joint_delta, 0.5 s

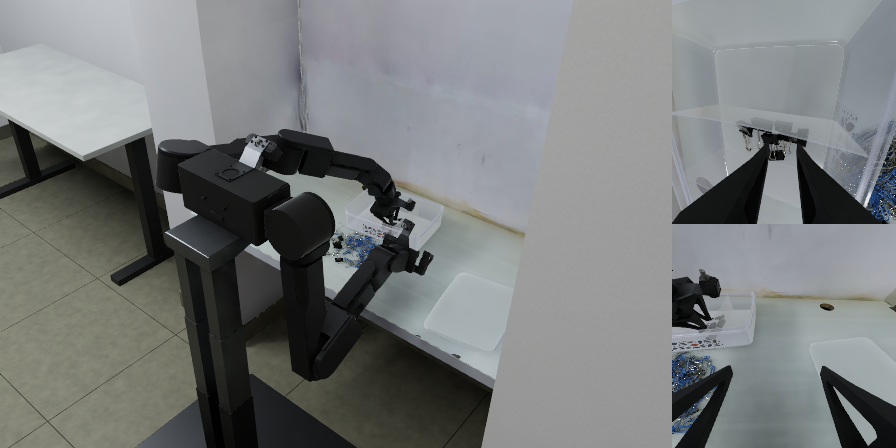R joints 1 5 -2 -113 -5 0 43, 443 -231 120, 93 0 -36, 0 -100 1, 99. L joints 75 3 -103 32 58 -34 -43, 611 -28 48, 28 -14 -95, -95 -16 -26, 31. Camera -818 -1002 1214, 63 53 -56, 65 -76 0

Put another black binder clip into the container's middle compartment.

R500500500500500500500499 L557407528737547553376501
